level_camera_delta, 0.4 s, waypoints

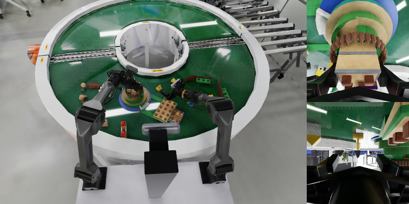R 106 848 693, -69 38 62, -67 1 -75, 85. L -109 796 663, 23 88 42, -87 0 49, 63. Camera 920, 1 82 57, 100 -1 0

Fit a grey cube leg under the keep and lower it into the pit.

R500500500500500500501 L499506498499500500459
